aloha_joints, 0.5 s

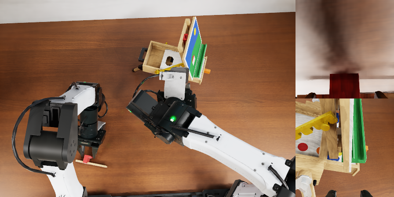R joints 52 90 76 -58 60 49, 314 -89 247, 77 -42 -47, -29 -90 32, 19. L joints -9 116 63 -78 -3 2, 171 231 27, -64 15 -76, -23 -97 0, 41. Camera 27 32 896, 37 -2 -93, -5 -100 0
[-0.151, 2.020, 1.099, -1.357, -0.059, 0.041, 0.43, 0.910, 1.570, 1.327, -1.017, 1.048, 0.848, 0.20]

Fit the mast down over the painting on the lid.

[-0.150, 2.009, 1.098, -1.356, -0.059, 0.037, 0.39, 0.910, 1.570, 1.327, -1.017, 1.048, 0.848, 0.19]
